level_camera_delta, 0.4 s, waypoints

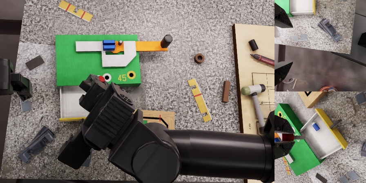R 48 779 207, -2 86 50, -85 -28 45, 17. L -154 738 162, 0 100 0, -100 0 -8, 74. Camera 866, 17 96 24, 98 -18 0

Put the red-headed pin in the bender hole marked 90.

R511493508522477481485 L500500500500500500501
